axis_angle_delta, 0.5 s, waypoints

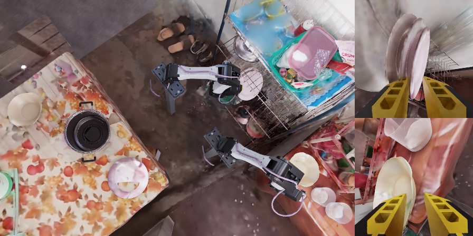R 206 -613 247, 64 -36 -68, -77 -28 -58, 33. L 371 0 117, 83 -9 -55, 32 -73 60, 23. Camera -256 -181 1683, 12 16 -98, 79 -61 0

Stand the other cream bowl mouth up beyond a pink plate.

right position: 1.1 -0.8 -0.8; rotation: -0.56 0.77 -0.32 0.9; gripper: 3.4
left position: 1.8 -2.0 0.6; rotation: -0.76 -0.62 -0.21 4.1; gripper: 2.3
